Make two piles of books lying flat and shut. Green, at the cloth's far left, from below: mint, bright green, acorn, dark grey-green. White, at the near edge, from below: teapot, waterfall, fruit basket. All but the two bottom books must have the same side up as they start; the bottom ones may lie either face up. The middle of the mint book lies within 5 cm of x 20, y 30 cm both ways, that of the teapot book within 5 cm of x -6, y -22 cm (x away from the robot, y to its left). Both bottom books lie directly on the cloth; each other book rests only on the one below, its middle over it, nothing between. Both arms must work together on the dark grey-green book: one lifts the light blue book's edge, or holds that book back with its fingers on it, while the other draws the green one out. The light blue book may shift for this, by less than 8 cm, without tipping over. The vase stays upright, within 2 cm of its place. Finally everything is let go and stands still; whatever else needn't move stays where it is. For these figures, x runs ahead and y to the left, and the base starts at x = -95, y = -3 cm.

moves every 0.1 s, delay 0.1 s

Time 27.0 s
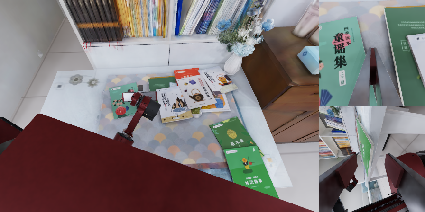C558 R619677251448528580515596476049e603629144 L475672381496577564600500506000e453642265 E519557

hold
L503504500
L506510499
L500511499
L493510498
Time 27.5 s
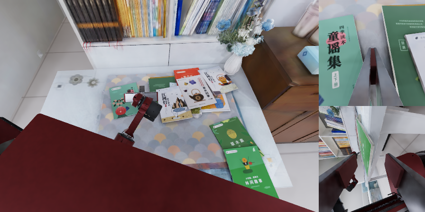C558 R619677251448528580515596476049e603629144 L477674381497577564600500506000e453642264 E519557

L483506496
L476502495
L474501495
L474501494
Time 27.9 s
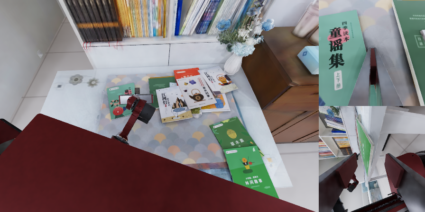C558 R619677251448528580515596476049e603629144 L469676380497576564600500506000e448644262 E519557

L477502494
L482501496
L492492498
L499485499
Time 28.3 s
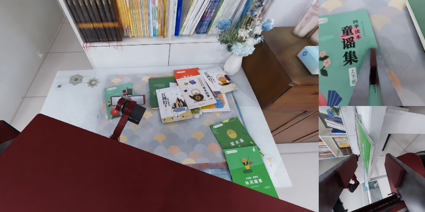C558 R619677251448528580515596476049e603629144 L460675378496577564600500506000e444646260 E519557

L499473501500500500514
L497465502500500500506
L478471503503503499504
L460479503506506499507
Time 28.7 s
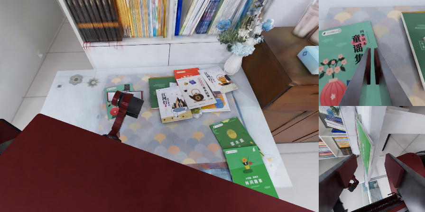C558 R619677251448528580515596476049e603629144 L458665378497576565600500505008e444646263 E519557

L445484503507508499516
L433483503508509499514
L429482503509509499518
L432483503509509499514
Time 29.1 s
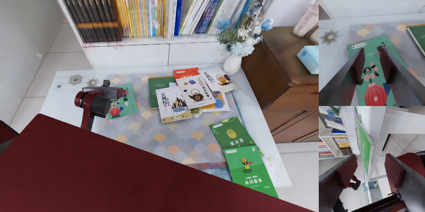C558 R619677251448528580515596476049e603629144 L434656380507569572600498493032e421651262 E519557

L432483503508509500517
L432483503508510500514
L437483503508509500515
L444487500506507500512
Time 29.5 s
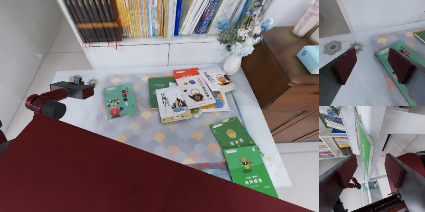C558 R619677251448528580515596476049e603629144 L404649381518558579598498479059e381648257 E519557

L461491501504505500506
L476495500502503500500
L490497500
L497499500
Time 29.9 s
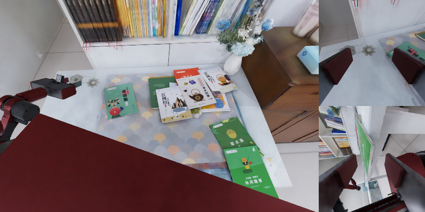C558 R619677251448528580515596476049e603629144 L390645382524553581596500472069e358637251 E519557

hold
hold
R495500503500501500500
R490501506500503500500
R486501513500503500491
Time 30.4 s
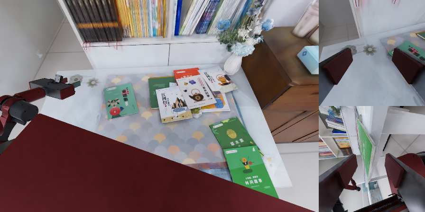C558 R618677252449528581515596477049e601630144 L389645382524554581596500472069e357636250 E519557

R484501519500501500491
R487500517500500500493
R491499513500500500495
R496499507500501500462
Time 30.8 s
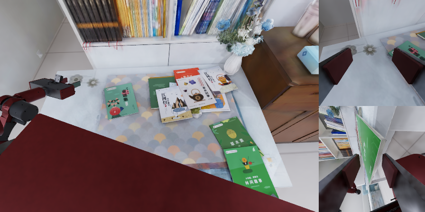C558 R612677258450528582515596476038e597632146 L389645382524554581596500472069e357636250 E519557

R499500502500500500462
R500500500500500501487
R500500500500500500490
R500500500500500500490
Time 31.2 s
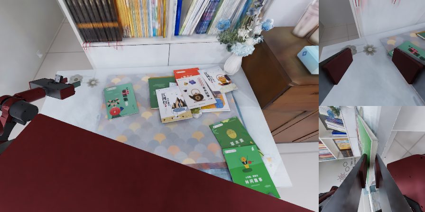C558 R611677260450527582514596476011e596632147 L389645382524554581596500472069e357636250 E519557

R500500500500500500490
R499492501
R499484502
R498469504
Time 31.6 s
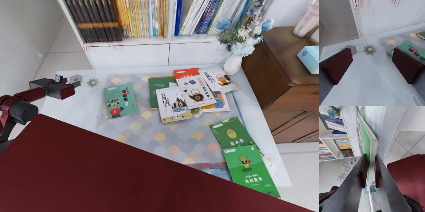C558 R611675260450527582514596476010e596632146 L389645382524554581596500472069e357636250 E519557

R498456505
R498452511500500500493
R499453516500500499495
R500466513
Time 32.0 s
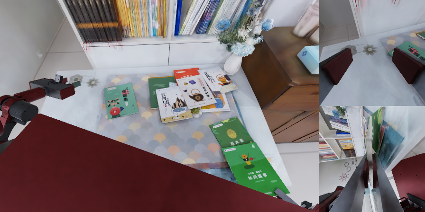C558 R610658264450528582514596475005e598629143 L389645382524554581596500472069e357636250 E519557

R501478509
R501490505
R500497502
hold
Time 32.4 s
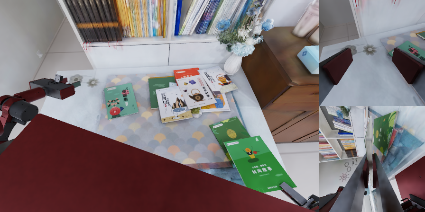C558 R610650267450529582515596475005e602629143 L389645382524554581596500472069e357636250 E519557

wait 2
R496499505500499501496
R491499511
R480499524501496500496
R471498535501494500496
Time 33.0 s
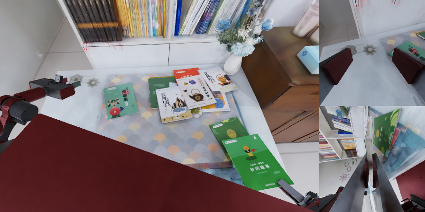C558 R607650271449529581515596476005e602631147 L389645382524554581596500472069e357636250 E519557

R463497545500493500496
R458497551500493499496
R457497551501493499496
R455497551501492500496
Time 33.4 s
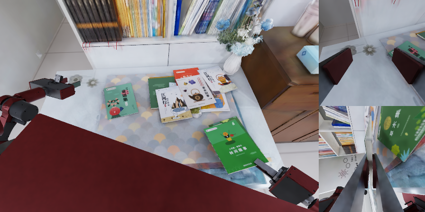C558 R591650290441529575517596477005e605641163 L389645382524554581596500472069e357636250 E519557

R452497550501492500496
R450497548501493500496
R447497545501493500496
R445498542500493500496
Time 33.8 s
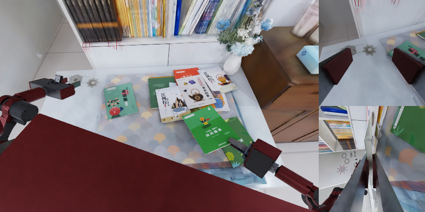C558 R570650310433528569520596479005e601650186 L389645382524554581596500472069e357636250 E519557

R443499539499497501496
R442500536
R439500534499501502496
R439499533499501503496
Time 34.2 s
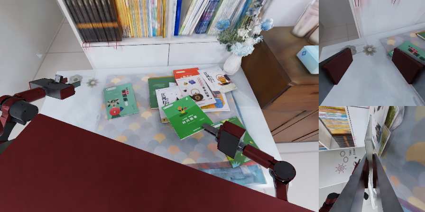C558 R546650326430529566520596479005e588652203 L389645382524554581596500472069e357636250 E519557

R436499530499501502496
R438501528499501502496
R435500527499501502496
R436501527499501502496
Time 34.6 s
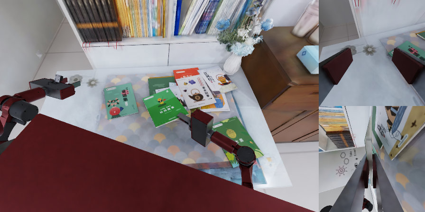C558 R519651339431528567516596477005e571650213 L389645382524554581596500472069e357636250 E519557

R435500526499501502496
R437502525498501502496
R436501525
R435500526499501502496
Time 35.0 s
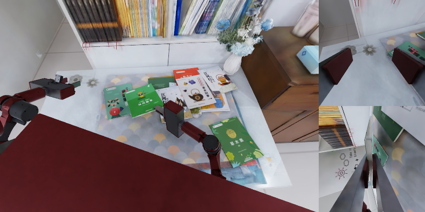C558 R492653350431528567513596474005e554643223 L389645382524554581596500472069e357636250 E519557

R439502524
R441500524499501502496
R456504519497501501496
R468505514496501500496
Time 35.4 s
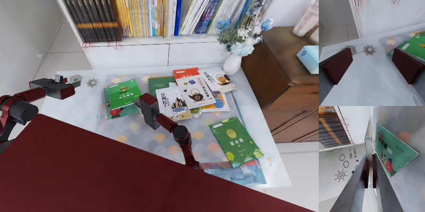C558 R467655360432528567511595472005e543634235 L389645382524554581596500472069e357636250 E519557

R484510509496500499496
R494510505496500498496
R499507502498500498514
R499503501500500498514
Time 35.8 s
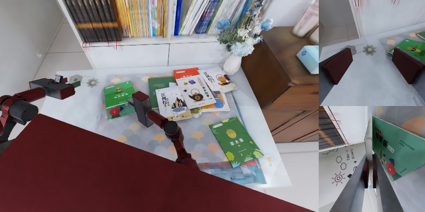C558 R461658363433533566512593466009e540629241 L389645382524554581596500472069e357636250 E519557

R500504500501499498523
R500505500502499497518
R499505500503499496523
R500506500503499495518
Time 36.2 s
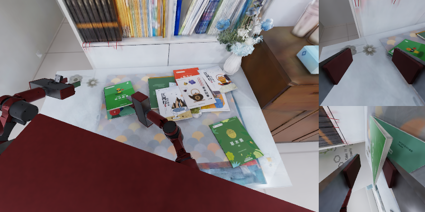C558 R461660363433534566516593468044e541629242 L389645382524554581596500472069e357636250 E519557

R501507500503499495522
R500507500503499496518
R500505500502499497523
R500504500501500497518
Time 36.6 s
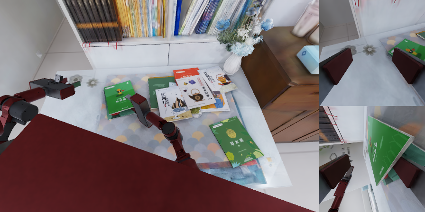C558 R461663363434535567523593473081e542630242 L389645382524554581596500472069e357636250 E519557

R500502501
hold
hold
hold
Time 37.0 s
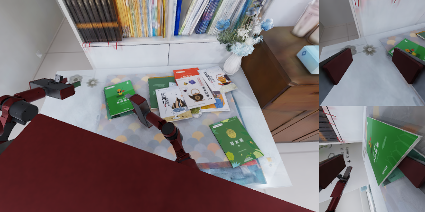C558 R461664363435536567525593473092e542630242 L389645382524554581596500472069e357636250 E519557

hold
R506500494
R511499488
R517495482
R521491477
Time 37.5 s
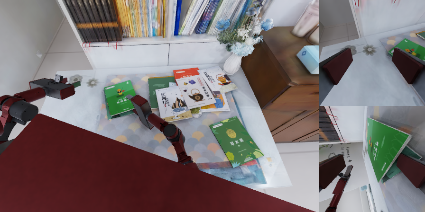C558 R464662360435536567525593474092e541631238 L389645382524554581596500472069e357636250 E519557

R522481480
R522472484
R535482490500494492500
R548496492500489484500
